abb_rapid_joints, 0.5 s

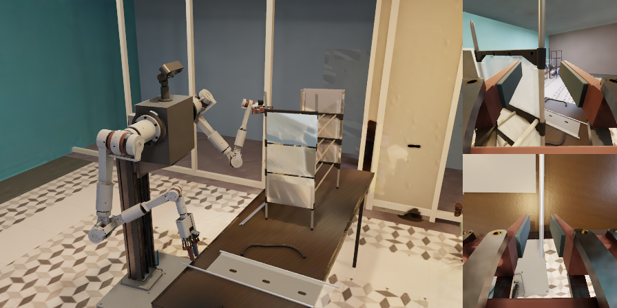R joints 87 -80 -102 -124 5 106 23, 258 -279 66, 24 -3 -97, -13 -99 0, 27. L joints 48 85 -121 -123 -89 99 20, 402 310 599, 42 -90 14, -90 -43 -5, 50. Camera 944 -1679 1114, -32 88 -34, 94 34 0
T_ROB_R: MoveAbsJ [87.3,-79.6,-102.1,-124.0,4.7,105.8,22.8], vmax, fine, tool0;
T_ROB_R: g_MoveTo 27.3;
T_ROB_L: MoveAbsJ [48.2,84.9,-121.1,-123.3,-89.4,98.8,20.1], vmax, fine, tool0;
T_ROB_L: g_MoveTo 49.5;

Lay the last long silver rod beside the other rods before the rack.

T_ROB_R: MoveAbsJ [86.8,-79.0,-102.2,-123.4,4.7,103.6,23.0], vmax, fine, tool0;
T_ROB_R: g_MoveTo 28.6;
T_ROB_L: g_MoveTo 50.3;
